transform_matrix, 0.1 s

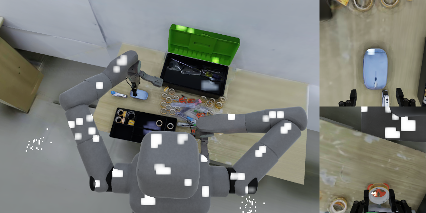R 219 -154 67, 0 0 -100, -8 100 0, 34. L 495 178 99, 1 0 -100, -98 19 -1, 69. Camera -9 24 1211, 33 2 -94, 1 -100 -2
right matrix: -0.997 -0.080 0.001 0.219 -0.080 0.997 0.005 -0.154 -0.002 0.005 -1.000 0.067; gripper: 0.034
left matrix: -0.187 -0.982 0.006 0.495 -0.982 0.187 -0.002 0.178 0.000 -0.006 -1.000 0.099; gripper: 0.069

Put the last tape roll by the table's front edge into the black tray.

right matrix: -0.999 -0.053 0.002 0.229 -0.053 0.999 0.005 -0.127 -0.002 0.005 -1.000 0.069; gripper: 0.020
left matrix: -0.188 -0.982 0.006 0.495 -0.982 0.188 -0.001 0.178 0.000 -0.007 -1.000 0.099; gripper: 0.070
